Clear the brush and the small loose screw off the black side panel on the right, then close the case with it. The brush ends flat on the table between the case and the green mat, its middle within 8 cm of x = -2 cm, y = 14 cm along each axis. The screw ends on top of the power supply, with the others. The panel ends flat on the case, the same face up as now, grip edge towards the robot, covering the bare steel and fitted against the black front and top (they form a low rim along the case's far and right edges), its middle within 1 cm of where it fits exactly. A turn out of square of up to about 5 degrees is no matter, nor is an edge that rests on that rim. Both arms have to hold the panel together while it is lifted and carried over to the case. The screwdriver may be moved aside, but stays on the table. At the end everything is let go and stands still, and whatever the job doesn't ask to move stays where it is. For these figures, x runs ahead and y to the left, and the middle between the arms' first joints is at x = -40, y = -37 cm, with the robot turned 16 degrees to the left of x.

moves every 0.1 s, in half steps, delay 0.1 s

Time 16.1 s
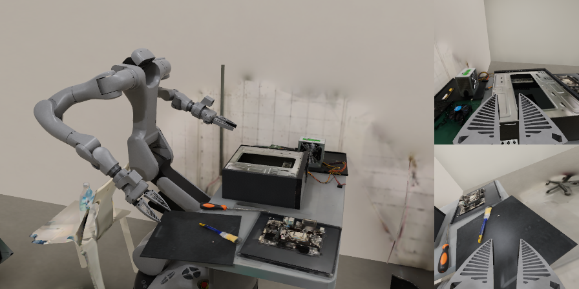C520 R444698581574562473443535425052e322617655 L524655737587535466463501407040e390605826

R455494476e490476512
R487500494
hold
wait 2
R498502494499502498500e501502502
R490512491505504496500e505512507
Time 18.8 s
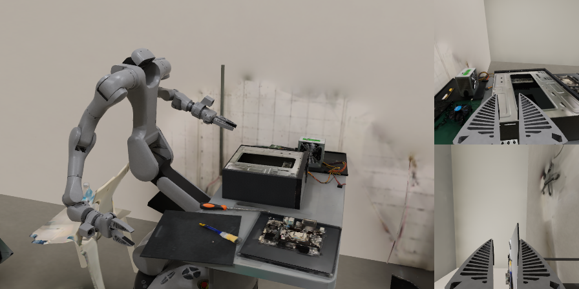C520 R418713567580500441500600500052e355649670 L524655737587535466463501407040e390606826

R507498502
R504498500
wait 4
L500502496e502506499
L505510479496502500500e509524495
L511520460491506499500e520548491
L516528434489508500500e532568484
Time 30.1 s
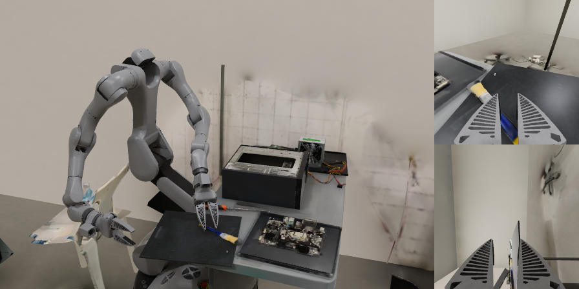C520 R419713567581500441500600500052e355649670 L494713581517554417402501480035e485632731

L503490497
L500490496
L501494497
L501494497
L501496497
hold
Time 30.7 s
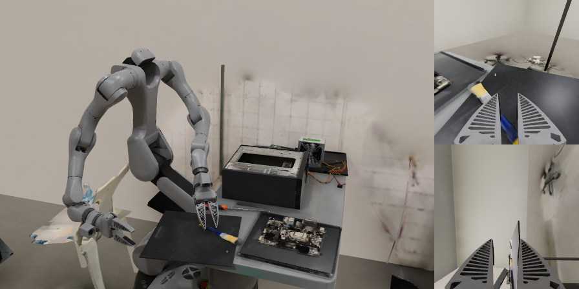C520 R419713567581500441500600500052e355649670 L494712581517553417402500480035e485632731

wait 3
L502498499500496500500e497502497
L503492497501490502500e490506495
L499486496502482506500e482512492
L494484500506474511500e472516487
L489484506509472512500e467518485
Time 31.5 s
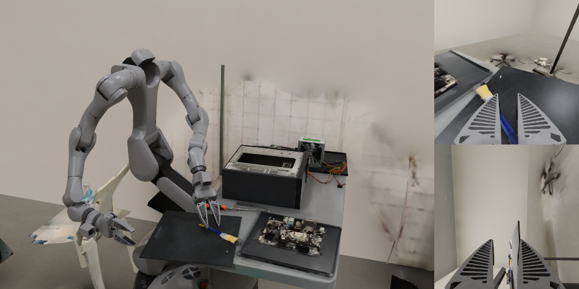C520 R419713567581500441500600500052e355649670 L497709581525554420405498469035e482634730

L482484515511470513500e462520484
L480484527511470513500e460520485
L478484532513474512500e459520487
L480486537513476512500e461518487
L476488534512482510500e466514489
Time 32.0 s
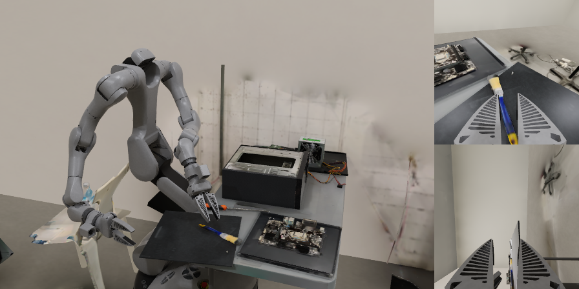C520 R419713567581500441500600500052e355649670 L496704587539565435417493444035e474638727

L483490530511488507500e473510491
L485494518506492504500e483506494
L488498507e490504497
L494500502
hold
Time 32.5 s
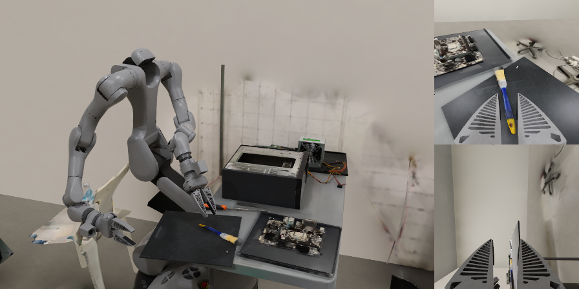C520 R419713567581500441500600500052e355649670 L494703592541570442423493437035e469640725

hold
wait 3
L508522493502500499512
L514544486502498499512
L518550485500498500507
L516546486
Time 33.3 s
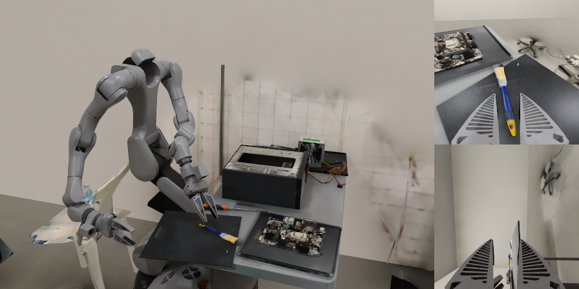C520 R419713567581500441500600500052e355649670 L495708590541571443423493436046e469639723

L515534488
L512524491
L510518492
L509516495
L507510495
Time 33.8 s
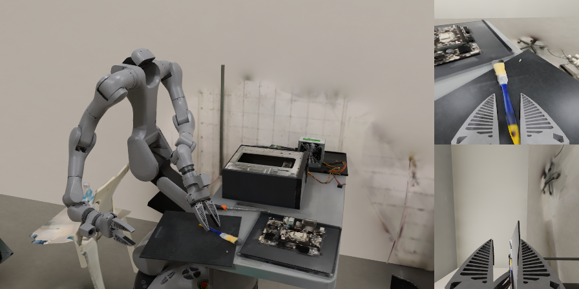C520 R419713567581500441500600500052e355649670 L497716588541571443424492436047e469636720

L506506498
L506504498
L506506498
L504504499499500498495
L504500499499500498495
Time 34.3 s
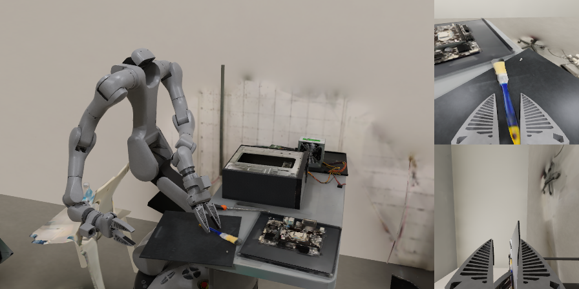C520 R419713567581500441500600500052e355649670 L497718588541571443424492436046e469636719

L502500499500500500492e507492495
L502502499502500499492e507492495
L510502503501500497492
L503500501499500498492
L498500501500500500492
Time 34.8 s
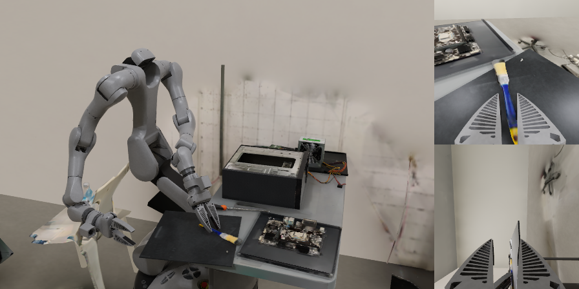C520 R419713567581500441500600500052e355649670 L498718588542571443424493436031e469635719

L497498499500500500492
L499498498500500500492
L497500499500500500492
L498502501501500502495
L501502502501500502495
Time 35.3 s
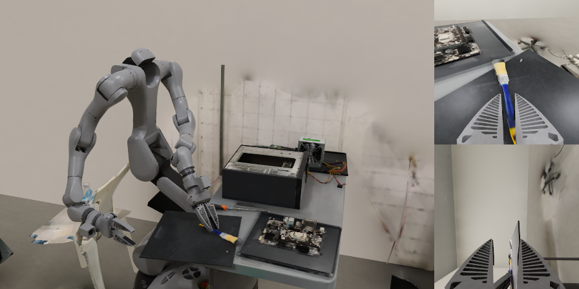C520 R419713567581500441500600500052e355649670 L498718587542570443424493436023e469635719

L501502502500500500506
hold
L500490500
L500480500
L499460498
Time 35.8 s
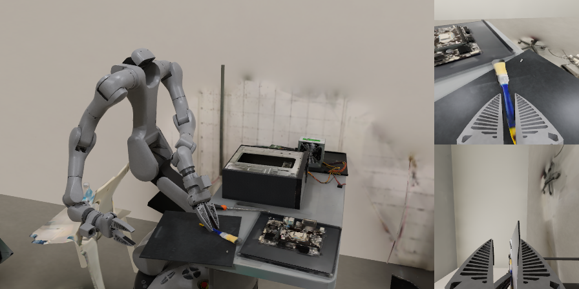C520 R419713567581500441500600500052e355649670 L498717587542570443424493436023e470635719

L499444498
L499436498
L499436498
L499462498
L499486498
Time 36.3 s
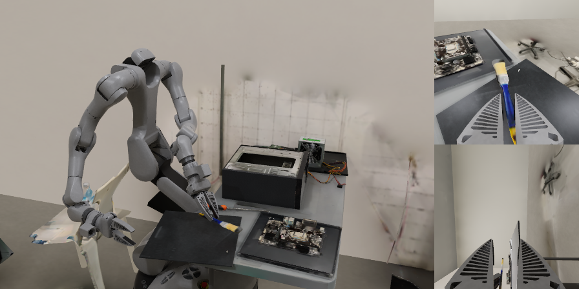C520 R419713567581500441500600500052e355649670 L498704588542571443424493436023e471635720

hold
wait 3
L503496501499498503500e501502504
L512492508496496506500e504508511
L525486516493494511500e505516526
L543480529491490516500e508524538
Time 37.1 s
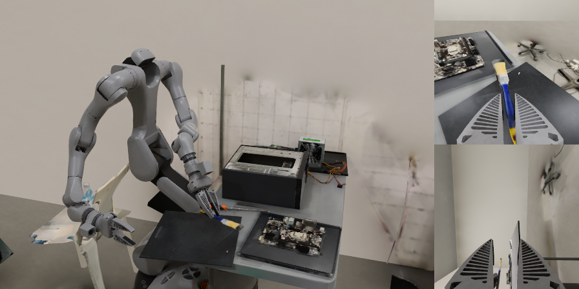C520 R419713567581500441500600500052e355649670 L500701588541570442425489434023e472636723

L558472541488486519500e508530550
L579464558484484519500e507536566
L603454582482482515500e504540580
L622448606481478511500e499540590
L633440630481476507500e495538596
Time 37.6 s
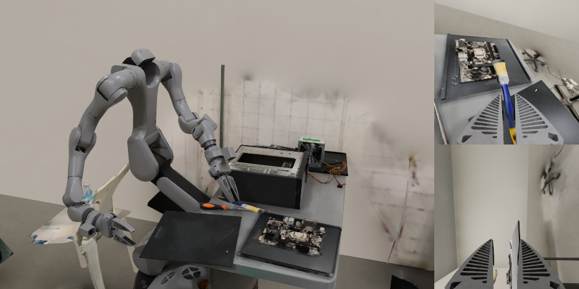C520 R419713567581500441500600500052e355649670 L523690603540568438439469427023e474644738

L641434657483476500500e489534604
L640426683486476492500e483530609
L629418700490476484500e477522611
L611412709494478479500e472516608
L589408708499482475500e468508605
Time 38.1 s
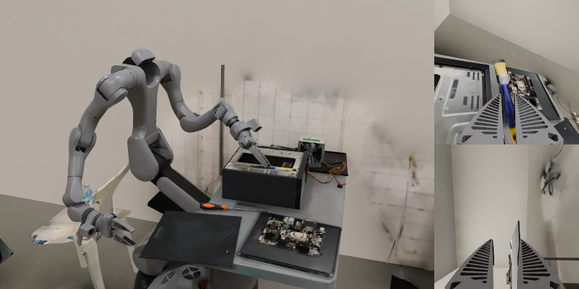C520 R419713567581500441500600500052e355649670 L560668649558556441456461419023e471650763

L563406699505484473500e468500597
L539406680509486471500e469494588
L521410654511488472500e469490578
L504422626513492476500e475488565
L496436599514494480500e479488553
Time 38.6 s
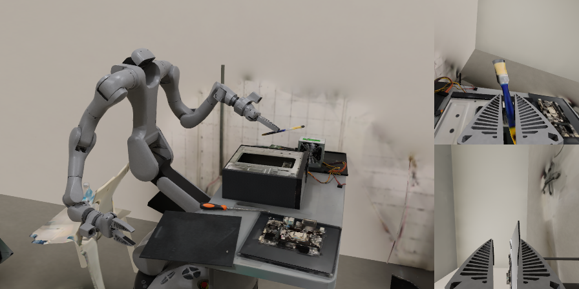C520 R419713567581500441500600500052e355649670 L575643697578541453460475412023e464650786

L493454569512496485500e484490538
L494474536507498491500e489494523
L496492512e495498508
hold
hold
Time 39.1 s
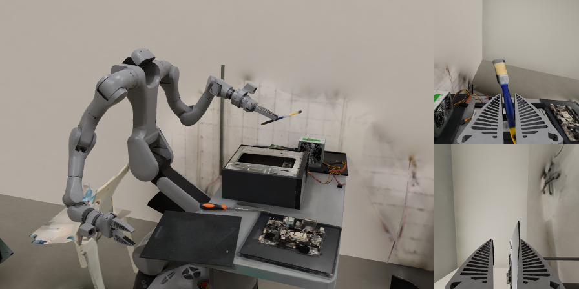C520 R419713567581500441500600500052e355649670 L575634709583537458461485409023e460648794

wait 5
L499518513501500504500e490498512
L494564547506500511500e467490542
L484620591513500519500e440474580
L472654632520502527500e420452608
L454658653524504530500e416424618
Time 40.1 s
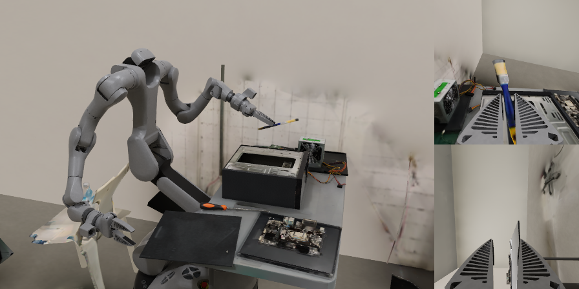C520 R419713567581500441500600500052e355649670 L572648722579546459461486409023e453644804

L436640651524508530500e421404616
L429612633521512528500e435390601
L434580605517514524500e454392579
L445550571513512519500e473410555
L467532544510508511500e488440532
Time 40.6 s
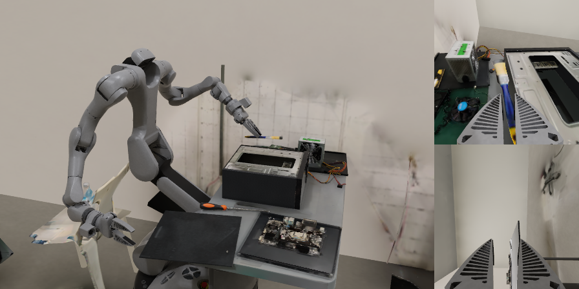C520 R419713567581500441500600500052e355649670 L558673753564567462455492411023e437623828

L485516516504504505500e496474512
L498506507
L505500507
L507500506
L507500506
L504500505
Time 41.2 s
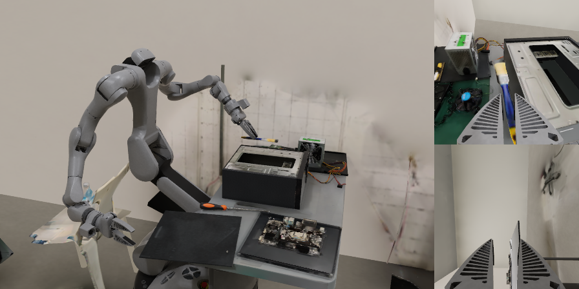C520 R419713567581500441500600500052e355649670 L555676756560571462453492412023e435616831

L503500503
L503500503
hold
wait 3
L500526500
L500552500
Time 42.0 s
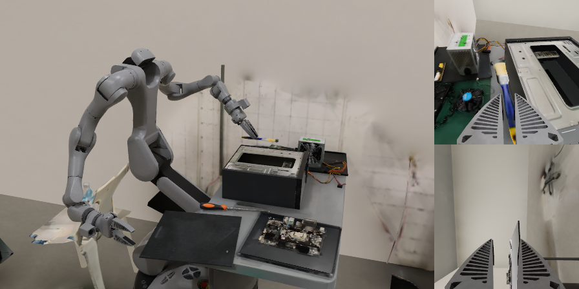C520 R419713567581500441500600500052e355649670 L556677757560570463453493412023e435616831

L495562498
L496562500e497492503
L497562499e499494503
L496562501
L497560499
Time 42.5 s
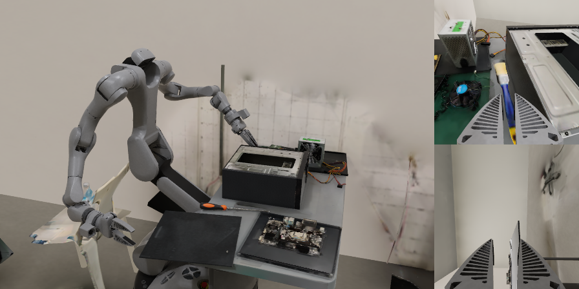C520 R419713567581500441500600500052e355649670 L556692757560570463453493412023e434616831

L497560499
L500558500
L500558500
L502558499
L504558499
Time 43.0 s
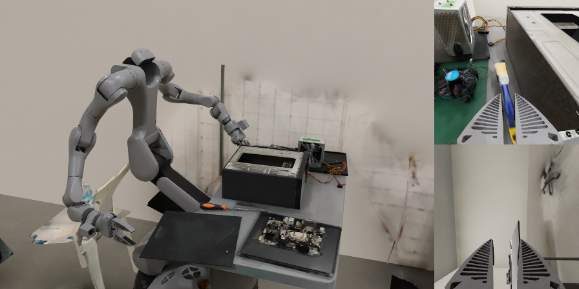C520 R419713567581500441500600500052e355649670 L555709757560571463453493412023e435619829

L504540499
L504524499
L503514497
L501510497
L501506497
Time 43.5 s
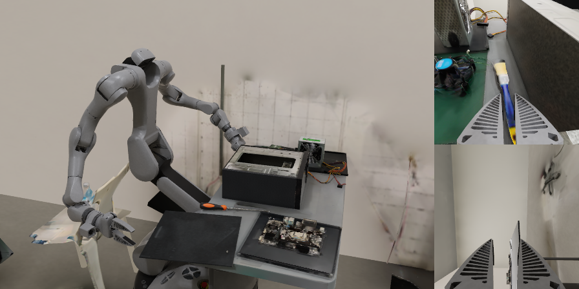C520 R419713567581500441500600500052e355649670 L555717757560571463453493412023e436622828

L499506498
L499504498
L500502496
L500500496500500500521
L501500497500500500521
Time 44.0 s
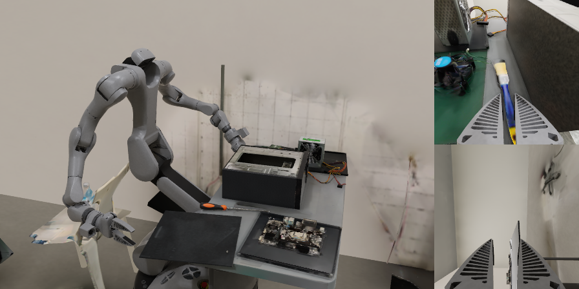C520 R419713567581500441500600500052e355649670 L555719757560571463453493412027e437623828

L499500498500500500512
hold
hold
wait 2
L486474507500500500505
L472450517500500500505
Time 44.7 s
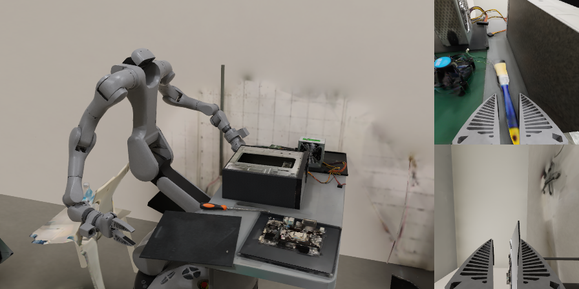C520 R419713567581500441500600500052e355649670 L556717758561570463453494412043e436622828

L457448516
L452452515
L466476506
L480502499
L492504496
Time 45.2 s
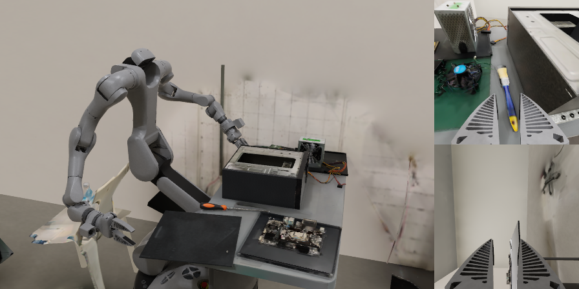C520 R419713567581500441500600500052e355649670 L549706762561570463453494412047e428616832

L497502497
L497502497
L497502497
L497500497
hold
hold
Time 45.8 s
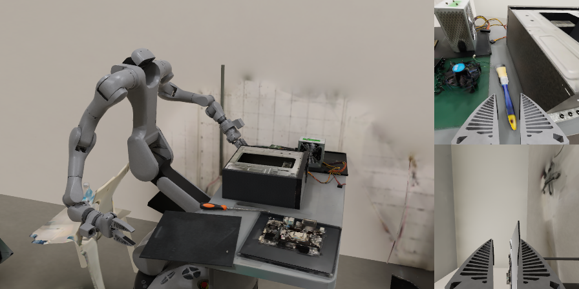C520 R419713567581500441500600500052e355649670 L549706761560570463453493412047e428616832

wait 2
R503498497499498503500e497498499
R509486484496496506500e492496496
R515470467493494511500e485492493
R524454455490492514500e477488489
R532438448487488517500e471486485
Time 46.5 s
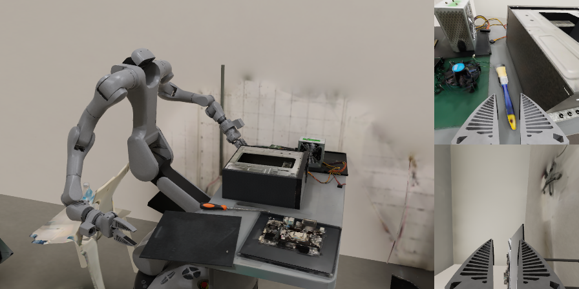C520 R422709563582502443495600497052e353648669 L549706761560571463453493412047e428616832

R537424444483486523500e467482480
R546412447480484527500e463478480
R552402455477484530500e462476478
R556396467476484534500e462474478
R560392482475484535500e462472478
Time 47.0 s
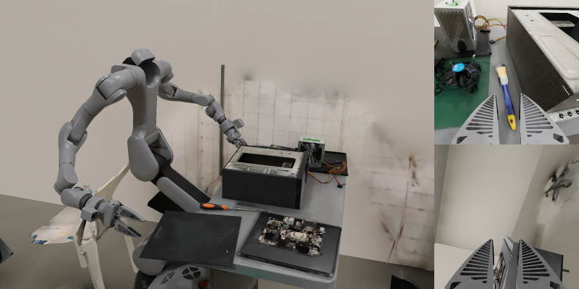C520 R433689549587514452473594479052e345644664 L549706761560571463453493412047e428616832

R561394497475484535500e463470475
R557402509474484533500e465470475
R554408520474486533500e468470478
R546420528475488531500e472472481
R540432534477490525500e475474484
